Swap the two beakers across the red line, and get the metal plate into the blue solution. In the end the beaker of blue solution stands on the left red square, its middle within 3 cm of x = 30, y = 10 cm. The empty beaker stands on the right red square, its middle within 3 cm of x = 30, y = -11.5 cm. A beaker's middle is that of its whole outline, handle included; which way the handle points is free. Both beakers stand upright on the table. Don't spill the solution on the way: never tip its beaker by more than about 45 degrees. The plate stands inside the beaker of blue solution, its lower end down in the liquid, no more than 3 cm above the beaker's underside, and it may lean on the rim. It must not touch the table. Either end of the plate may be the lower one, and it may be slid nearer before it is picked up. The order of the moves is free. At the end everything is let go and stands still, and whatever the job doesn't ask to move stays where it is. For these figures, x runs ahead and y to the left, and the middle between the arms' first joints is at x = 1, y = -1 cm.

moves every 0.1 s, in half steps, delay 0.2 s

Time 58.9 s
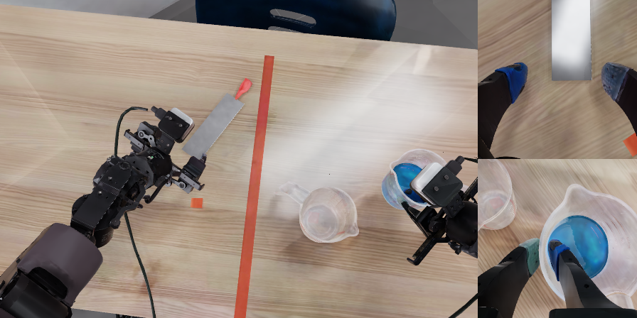C572 R564662285457575550568491573006e589593214 L478688316539573556580503441068e444622243

L508520499
L506516500
L504514494498500502460
L503514490496500502460
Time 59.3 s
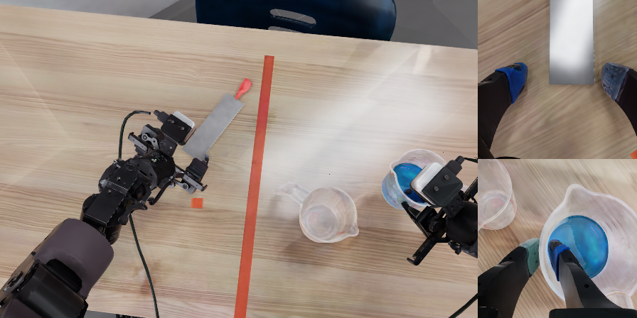C572 R564662285457575550568491573006e589593214 L479692317540572557581502441068e448622246

L497512490496498502474
L493512491496498502487
L493512491496498504487
L495512490496498502487
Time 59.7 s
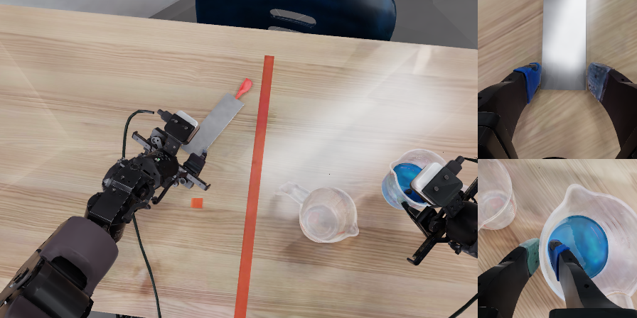C572 R564662285457575550568491573006e589593214 L480692317541571557580502440042e449622246

L491506489
L489500487
L490484481
L486470479
L486452479
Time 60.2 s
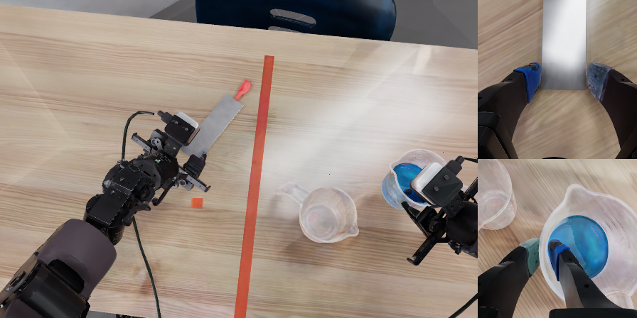C572 R564662285457575550568491573006e589593214 L480691316539573556580503440042e447622245

L487444483
L489450485
L489458487
L495476492
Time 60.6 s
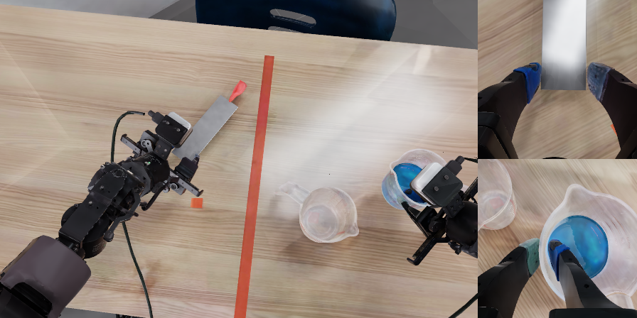C572 R564662285457575550568491573006e589593214 L478684312538574555580503440042e439622239

L500488498
L502496500
L502494500
L502496500
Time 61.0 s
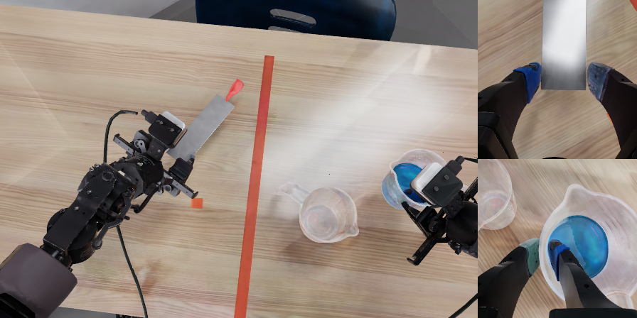C572 R564662285457575550568491573006e589593214 L476680310539574555580503440042e435621237

L502496502
L502496502
hold
hold
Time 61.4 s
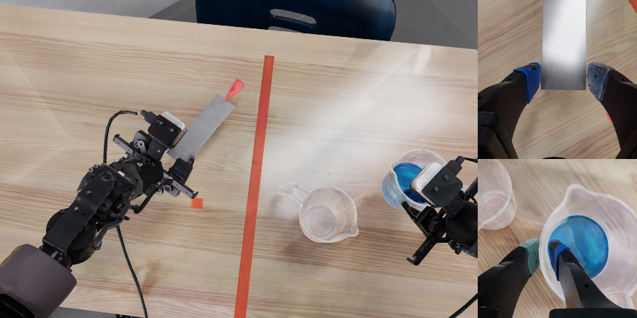C572 R564662285457575550568491573006e589593214 L476679310539574555580503441042e435621236

hold
hold
L498496500500504504490
L494492500502506506490
L484482503509514509490
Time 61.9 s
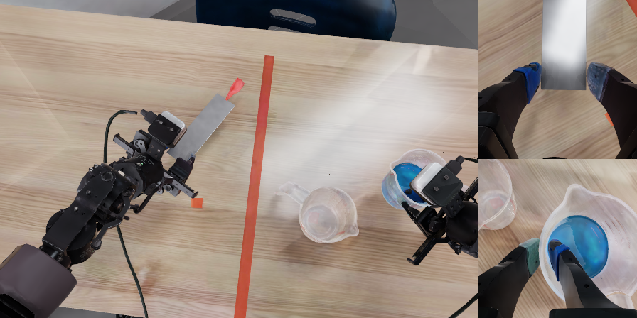C572 R564662285457575550568491573006e589593214 L476679311539573556580502441042e435621236

L478474504513522513490
L468466507517526517490
L469460509520530518490
L465456509520530520490
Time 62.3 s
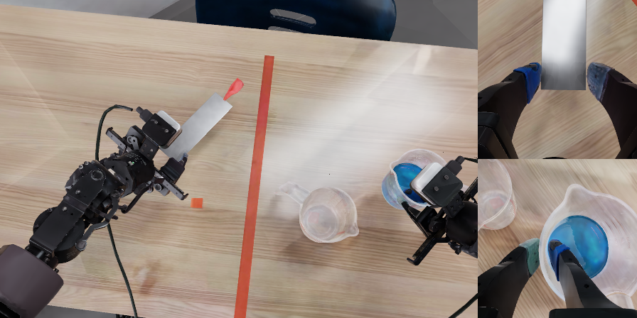C572 R564662285457575550568491573006e589593214 L473675311540573556574511433042e431618236

L465456509520530520490
R496490500 L465456509520532520490
R490482499 L465458509520532520490
R480462500500498500495 L465456509522530520490
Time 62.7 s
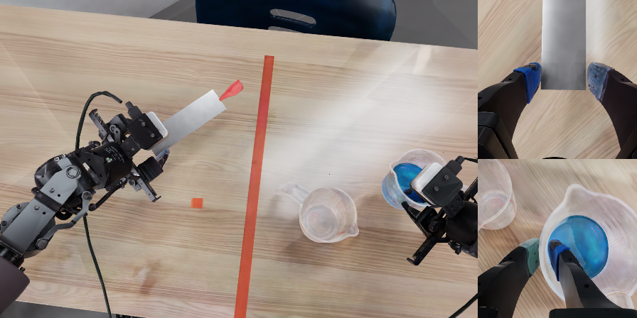C572 R564662285457575550568491573006e589592214 L467667312543571556555529422042e424613236

R474444502 L465456509520530520490
R466430505504494500495 L466460507518530521490
R464428505504494500495 L467460509520528518490
R472446504 L476472506513518513490
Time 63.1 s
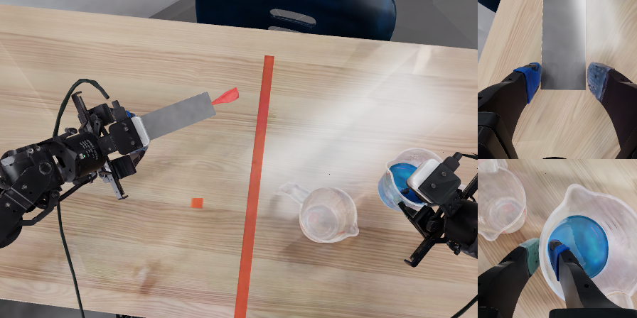C572 R561657284456576548568493573006e590590213 L461660312545569556535543417042e419607236

R460458505504494500495 L476472506511518513490
R446464502502492498495 L478468504513524515490
R446468502502490502495 L478472506513518513490e484466505
R440478505504490502495 L478474506511516513490e486466505
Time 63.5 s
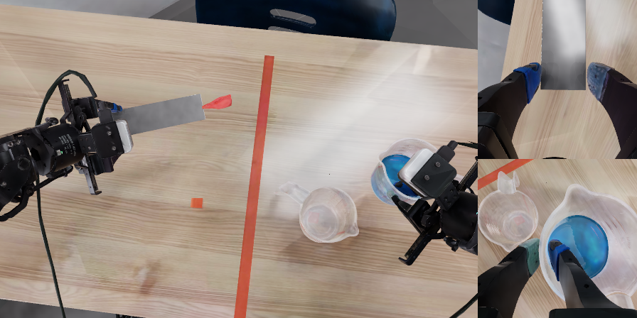C572 R555648284456576547565492575006e591586211 L457654313547569555517554418042e416602236

R430490504502490500495 L478472506513522513490
R416492499502488504495 L475468508515520513490
R414492499502488504495 L472472506513518515490
R413496497500486502495 L470472506513518515490
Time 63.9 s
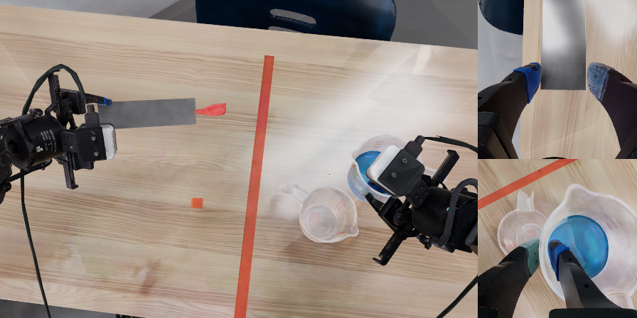C572 R543644284454577545561491579006e590588214 L453648313550568554498563423042e413596236

R411496497502486502495 L473470508513518513490
R411496497502486504495 L471472508513518513490
R411496497502486504495 L471472508513518515490
R411496497502486502495 L471472508513518515490
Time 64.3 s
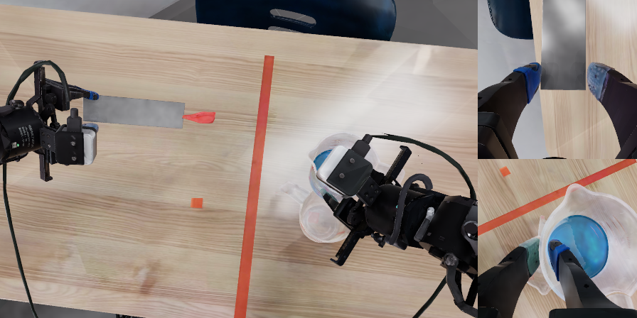C572 R528644284451577542556491582006e587594220 L449643314552568553482569430042e412592236

R409494497502486502495 L473470508513518513490
R407492495502486504495 L471470508513518515490
R411492495502486504495 L471470508513518515490
R413496495500486504495 L470470506513520513490
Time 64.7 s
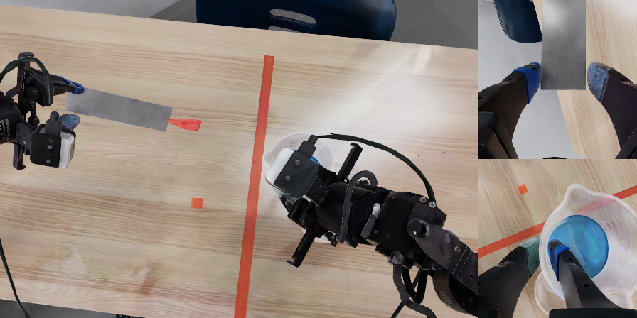C572 R514644283449577538551491586006e581601227 L445638314553568551466572440042e411589236

R411498497500486502495 L470470506513520513490
R418500499502488502495 L470472506513516513490
R417508497502488504495 L471468508515518515490
R421522494502488502495 L468468507515522517490
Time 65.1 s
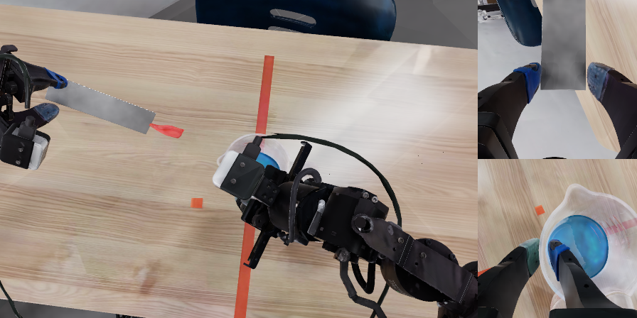C572 R499644283445577534544492589006e573606235 L440632315554568549451573453042e411587236

R435520493500490500495 L473472508511516513490
R439528493500490502495e448536502 L471472508513516513490
R441542495500490502495e443540495 L470468506515522515490
R449540490496494504495 L474474506511516511490
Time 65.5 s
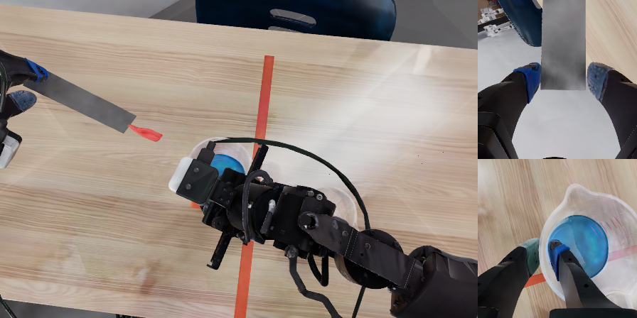C572 R487648283444576532538490592006e564610240 L436627315554569548438572467042e411586237

R449544486496494502495 L477472508511516511490
R445550490500492502495 L477468508513522515490
R455540490500492502495 L481474508511514511490
R463544485498492500495e461526483 L485476509511510507490
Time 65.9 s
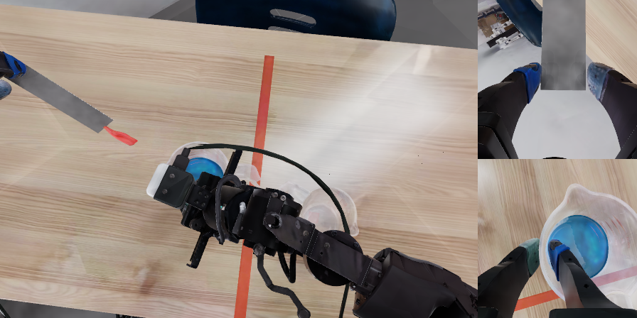C572 R479656283442576530536490593006e556616239 L430622315554570546428567483042e411584238

R467546491e458526479 L486480505509514507490
R471536490 L486484505506508505490
R479532488 L495492506
R483528493 L500498504
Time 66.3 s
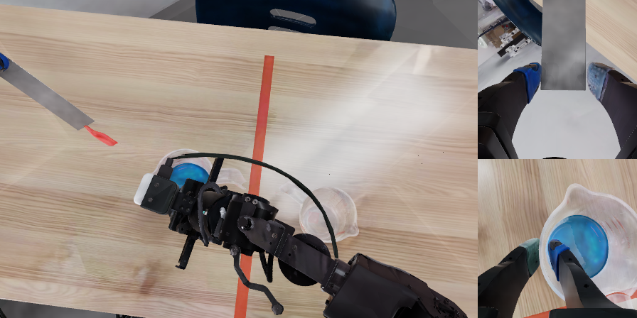C572 R474666282442577528533490594006e550619238 L427618316554571545423563494042e411583240

R487528493
R489518493
R489516491
R487514493e485512487
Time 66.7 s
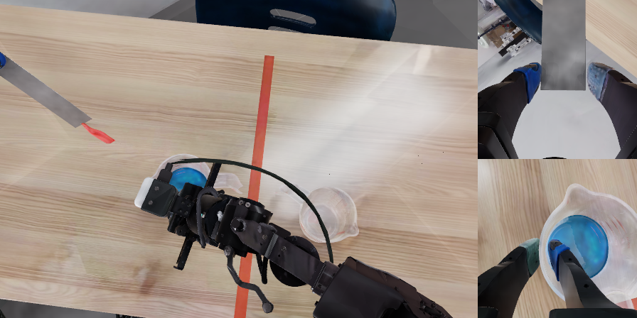C572 R473671283442576529534490594006e547620237 L427618316554571545422563495042e412583240

R489514493e485512485
R487512491
R487510491
R490510495 Le498490500
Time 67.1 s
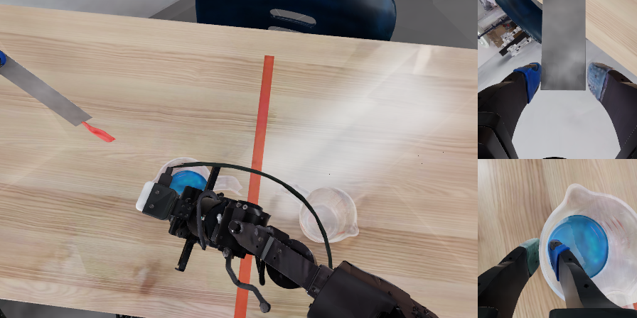C572 R473675282442577528533490594006e545621236 L427617317554570546422563495042e412583241

R492508495 Le498488498
R492504495 L496498500
R489500493500496502535 L498496500
R489498493500496502535 L498500498
